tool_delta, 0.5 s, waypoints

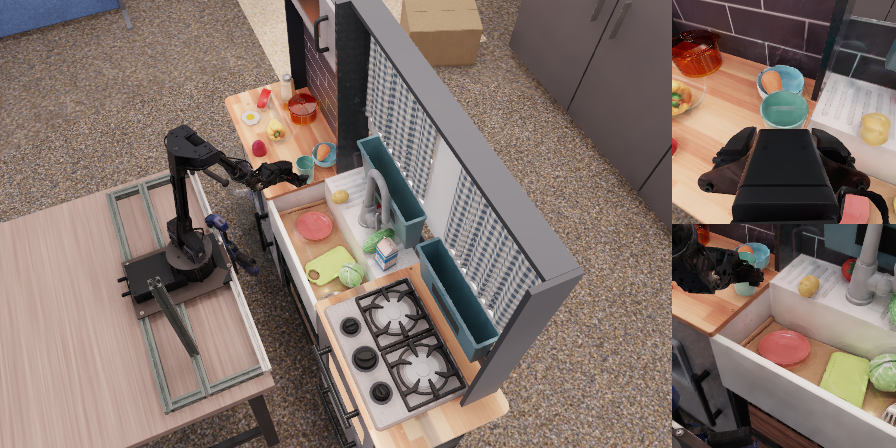R -108 1157 909, 55 56 62, 75 0 -67, 53. Camera 1214, 0 84 55, 100 1 0

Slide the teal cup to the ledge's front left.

R507499531500498500501
